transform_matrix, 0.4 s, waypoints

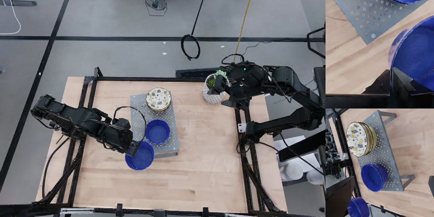R 57 -224 366, 16 61 -78, -20 -75 -63, 81. L -131 127 269, -12 -31 -94, -36 -87 33, 2. Camera -308 -45 1053, 42 4 -91, 4 -100 -3
right matrix: 0.968 -0.196 0.157 0.057 -0.251 -0.753 0.608 -0.224 -0.001 -0.628 -0.778 0.366; gripper: 0.081
left matrix: 0.927 -0.355 -0.121 -0.131 -0.375 -0.874 -0.310 0.127 0.005 0.332 -0.943 0.269; gripper: 0.002

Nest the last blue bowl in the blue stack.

right matrix: 0.968 -0.185 0.170 0.051 -0.251 -0.737 0.627 -0.241 0.009 -0.650 -0.760 0.378
left matrix: 0.943 -0.314 -0.115 -0.117 -0.334 -0.885 -0.323 0.121 0.000 0.343 -0.939 0.281; gripper: 0.000
